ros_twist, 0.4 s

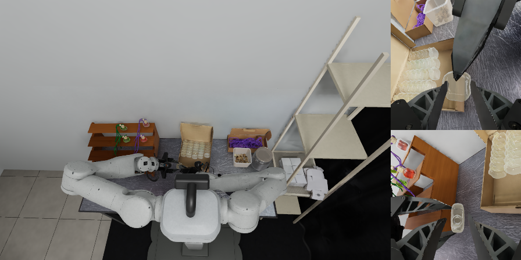R 314 87 146, 57 66 -49, 10 -65 -76, 34. L 320 108 140, 26 -70 -67, -92 2 -38, 35. Camera -170 -35 1308, 54 3 -84, 3 -100 -2

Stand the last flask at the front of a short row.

right_twist: {linear: {x: 0.007, y: 0.010, z: -0.008}, angular: {x: 0.00, y: 0.00, z: 0.00}}
right_gripper: {position: 0.034}
left_twist: {linear: {x: 0.000, y: 0.000, z: 0.000}, angular: {x: 0.00, y: 0.00, z: 0.00}}
left_gripper: {position: 0.024}
